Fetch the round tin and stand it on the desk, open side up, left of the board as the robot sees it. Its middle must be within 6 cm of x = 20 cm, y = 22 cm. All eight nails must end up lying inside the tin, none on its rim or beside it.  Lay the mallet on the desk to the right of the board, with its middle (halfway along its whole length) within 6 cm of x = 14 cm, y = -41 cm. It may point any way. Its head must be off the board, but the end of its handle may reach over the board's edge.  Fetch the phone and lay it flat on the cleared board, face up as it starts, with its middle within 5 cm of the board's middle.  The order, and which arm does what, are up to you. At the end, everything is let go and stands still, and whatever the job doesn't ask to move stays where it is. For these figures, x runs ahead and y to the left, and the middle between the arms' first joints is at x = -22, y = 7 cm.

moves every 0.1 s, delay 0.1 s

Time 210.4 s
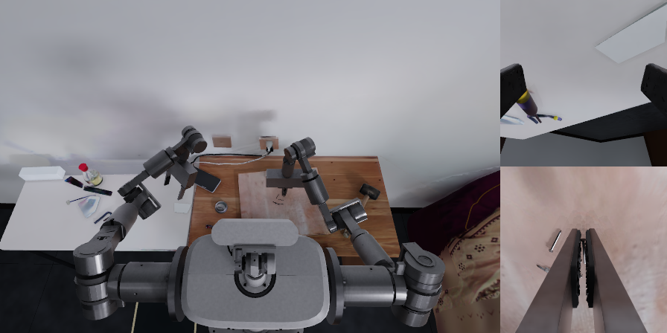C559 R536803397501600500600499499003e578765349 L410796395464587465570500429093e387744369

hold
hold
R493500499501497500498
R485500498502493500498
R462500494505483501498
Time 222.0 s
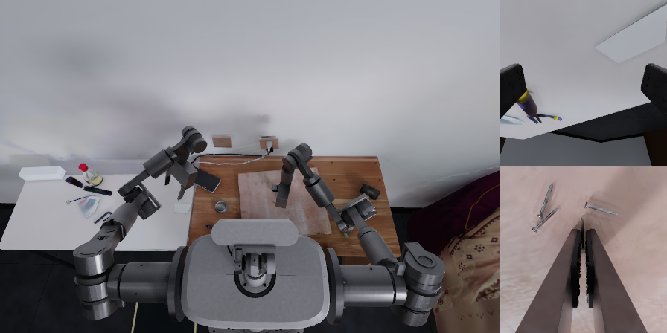C559 R534809391500600500525500597003e588766351 L410796395464587465570500429093e387744369

hold
R500494499
R500487499
R500485500
R500485501
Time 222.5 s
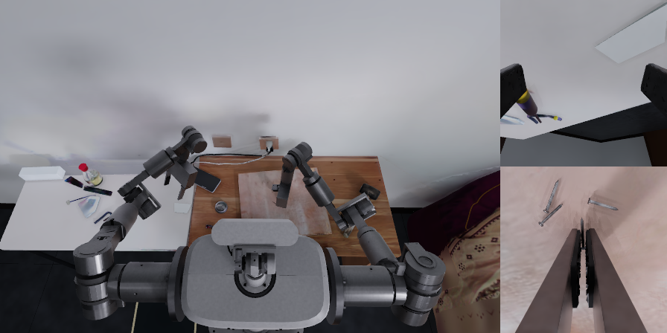C559 R535806391501600500525500597003e588765351 L410796395464587465570500429093e387744369

R500491501
R500498500
hold
hold
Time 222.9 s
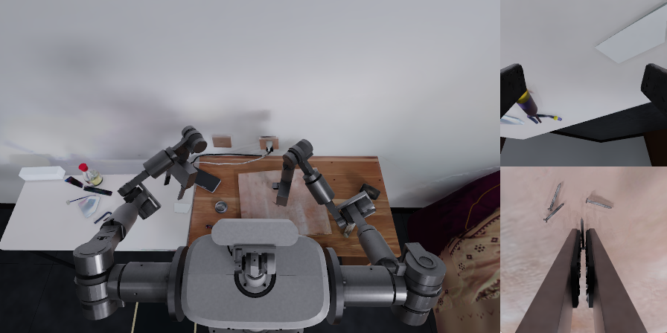C559 R535803391501600500525500597003e587764353 L410796395464587465570500429093e387744369

R493500500501500501498
R487499499501499501498
R465499497503497504498
R445500495504495506498
R435500493504494507498
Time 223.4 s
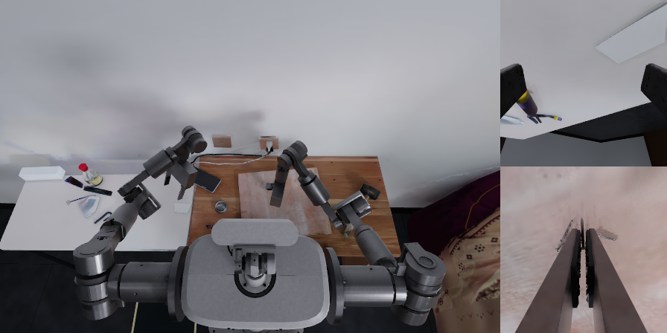C559 R524803390496600503522498598003e581763352 L410796395464587465570500429093e387744369

R432499493505494508498
R431499493505493508498
R430499493504493508498
R432500492504494508498
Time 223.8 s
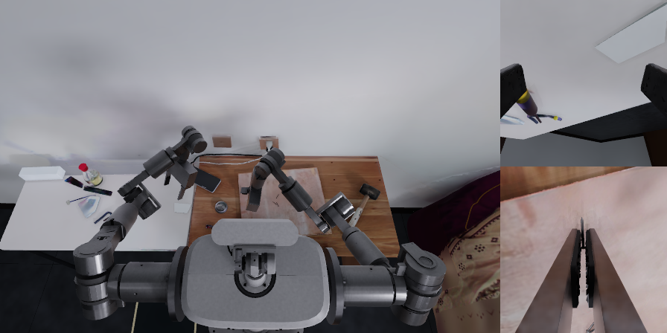C559 R494803387484598509513493599003e567762348 L410796395464587465570500429093e387744369

R431500492504494508498
R447505494503495506498
R464510495502496504498
R482511498
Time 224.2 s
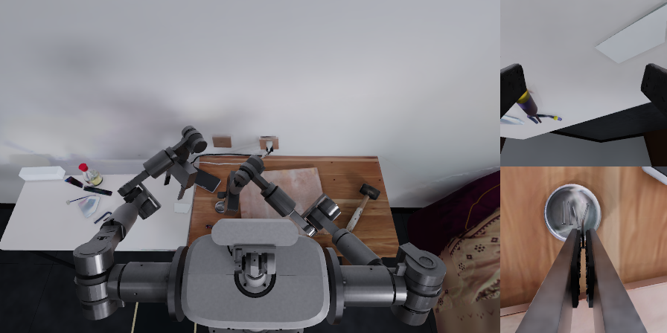C559 R469804385473596512506489599003e555759343 L410796395464587465570500429093e387744369

R495508499
R499503500
Re504500504
Re504499505
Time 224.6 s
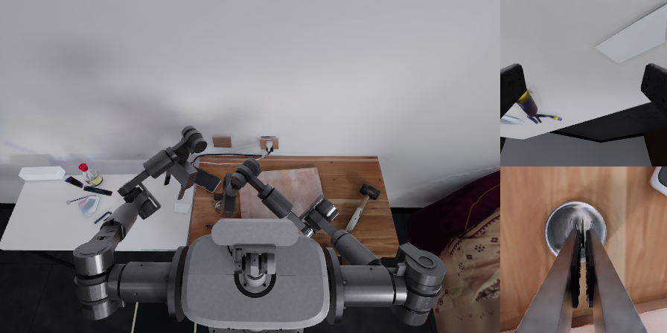C559 R466807384472595512505488599003e553759342 L410796395464587465570500429093e387744369

hold
hold
hold
R500500500500500500514
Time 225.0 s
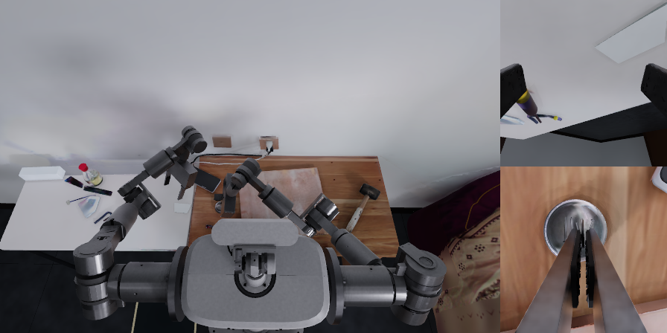C559 R466807385472595512504488599003e554758343 L410796395464587465570500429093e387744369

R500499500500500500512
R501490500
R502482500
R519479503499490498500
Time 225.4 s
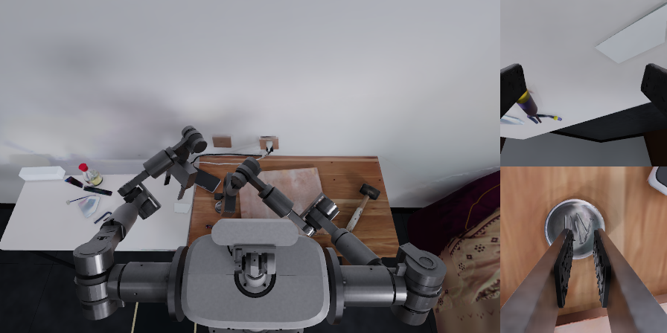C559 R467805385473595513505488599015e555757345 L410796395464587465570500429093e387744369

R536479505498481495500
R554488510499474492500
R567497511499467490500
R571500512500466490500
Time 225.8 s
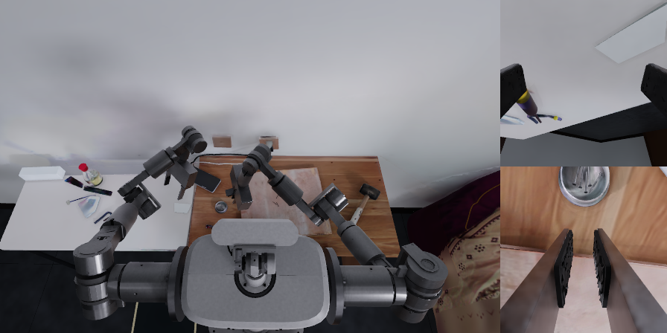C559 R484798387478598502470491595015e564753353 L410796395464587465570500429093e387744369

R571500513502466490500
R570500513503466490500
R569500512504467491500e540502510
R554504509503475494500e530508501
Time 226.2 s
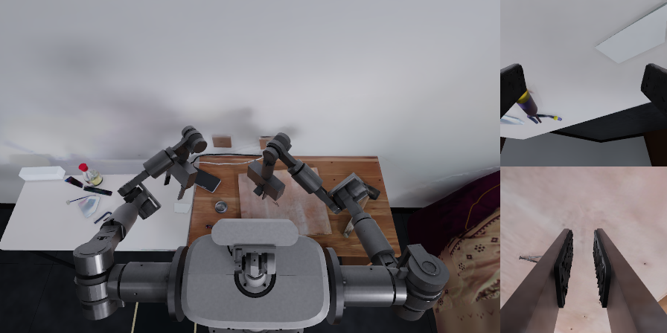C559 R515798392494600498424497565015e581751362 L410796395464587465570500429093e387744369

R537507507503484496500
R518510503502492498500
R506513501
R501507500e495509492
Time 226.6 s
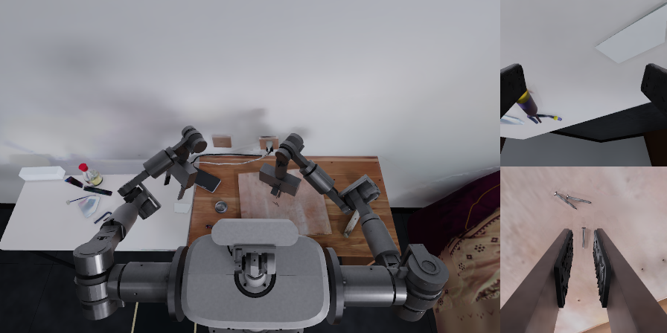C559 R528801394500600501412499548015e591754363 L410796395464587465570500429093e387744369

Re493506494
hold
hold
hold
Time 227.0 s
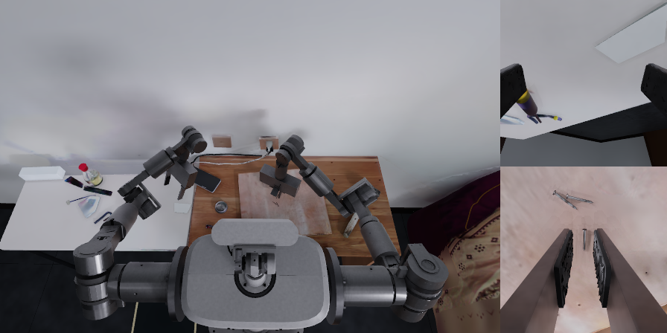C559 R528802394500600501412499548015e590756361 L410796395464587465570500429093e387744369

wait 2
R500503501
R500506501
R500512501
R500517500e494512489
R500513500e493512489
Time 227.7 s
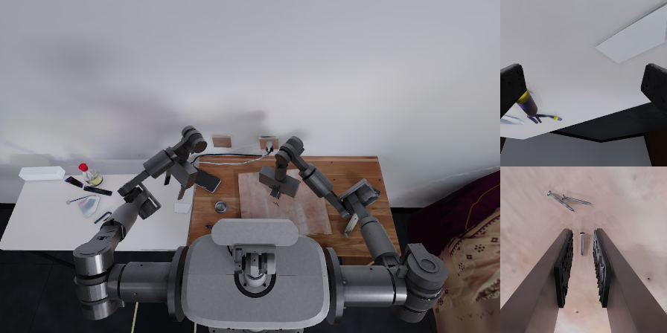C559 R528806395500600501412499547015e590757360 L410796395464587465570500429093e387744369

R499508500
R500503500500500500485
R500501500500500500485
hold
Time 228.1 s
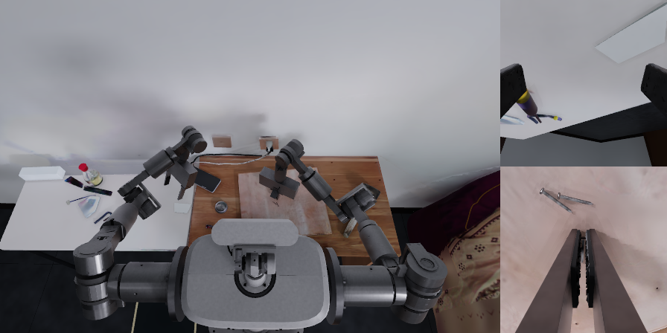C559 R528809395500600501412499548003e588760357 L410796395464587465570500429093e387744369

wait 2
R501493499
R500487500
R500486500
R500485500e490498499
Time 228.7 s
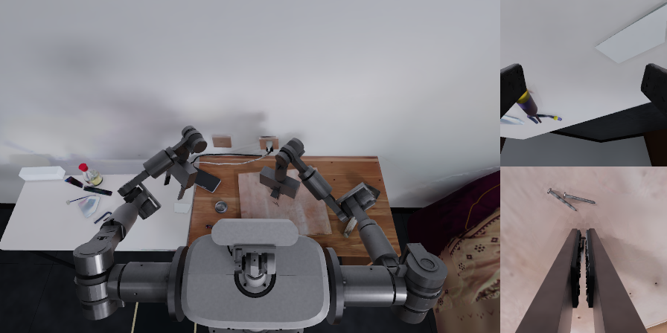C559 R529806394500600501412500548003e588759358 L410796395464587465570500429093e387744369

R500491500e491500498
R499498499
hold
hold
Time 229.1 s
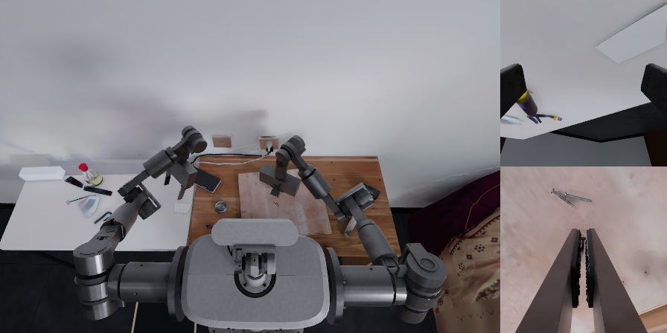C559 R528803395500600501412499548003e585758357 L410796395464587465570500429093e387744369

R494500499499503500498
R488500498498506501498
R466499493497516505498
R447500489496526507498
R436500487496528508498
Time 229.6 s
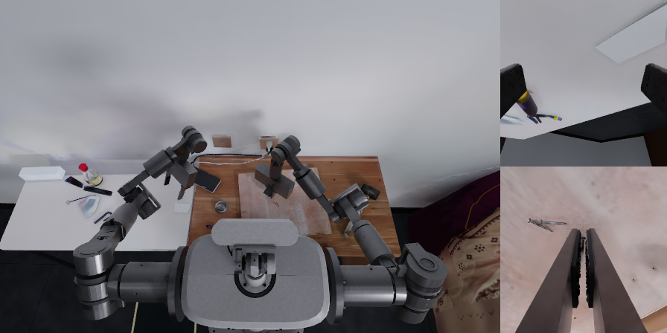C559 R518803393495600498423498564003e578758355 L410796395464587465570500429093e387744369

R433499487497530509498
R432499485498530510498
R433500485499530511498
R433500486501530510498
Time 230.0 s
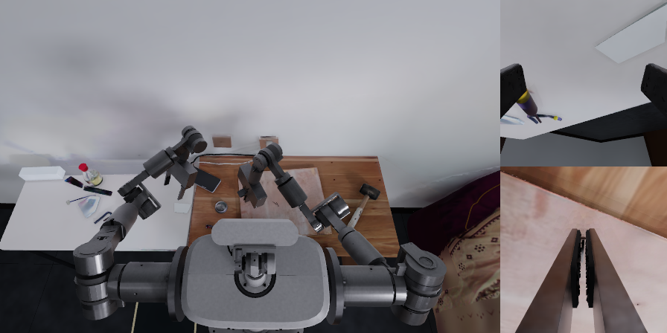C559 R490803387480598500462492592003e561759347 L410796395464587465570500429093e387744369

R435500486501530510498
R450506489501522508498e494498498
R466512493502514504498
R484510498502507502498
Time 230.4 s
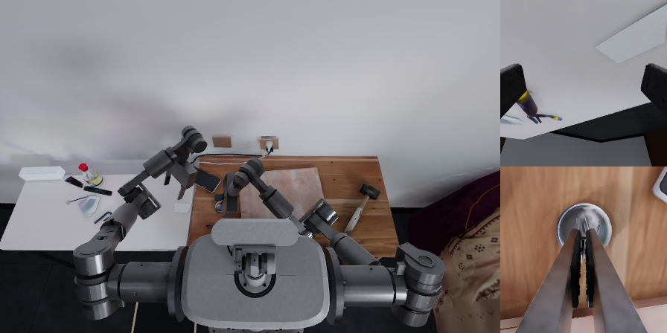C559 R465805382469594512502488599003e553760339 L410796395464587465570500429093e387744369

R496508499
R499504500
hold
hold
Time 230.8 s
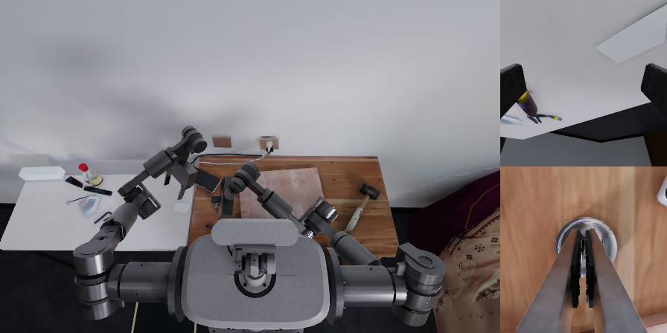C559 R463807382469594514506487599003e553760340 L410796395464587465570500429093e387744369

hold
R500499500500500500514
R500499500500500500512
R501492500
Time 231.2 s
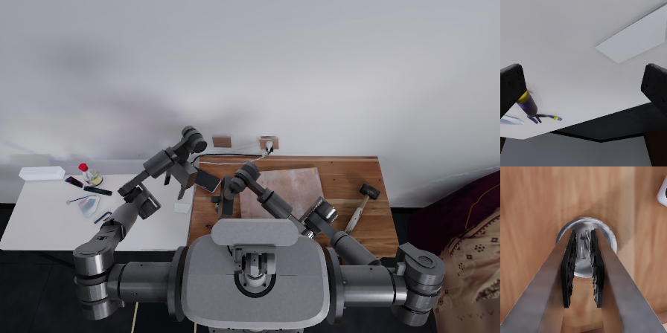C559 R463807382469594514506487599013e553760341 L410796395464587465570500429093e387744369

R501485500
R515479501499506498500e505492512
R528476500498512496500e509494514
R546486502497517494500
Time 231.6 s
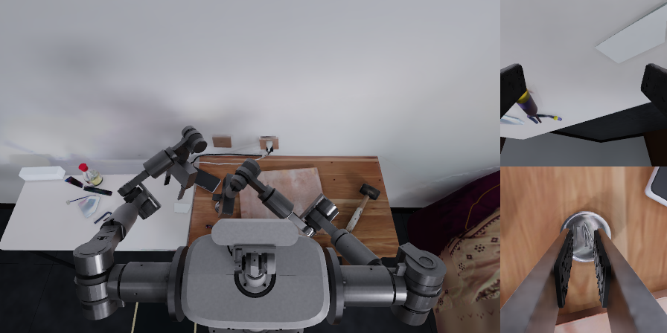C559 R467800382471595515512488599015e555759343 L410796395464587465570500429093e387744369

R560497501495522492500
R565501501494525492500
R565501501494525493500
R566501500493524494500
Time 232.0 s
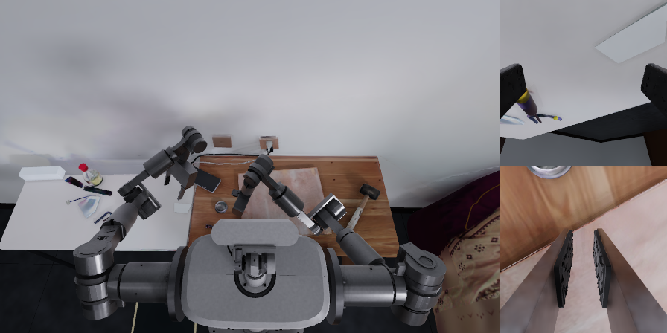C559 R496798382489598514547493588015e563762345 L410796395464587465570500429093e387744369

R566500500492525495500
R563500500492525496500
R562500500492524496500
R545505501494517497500e526505505
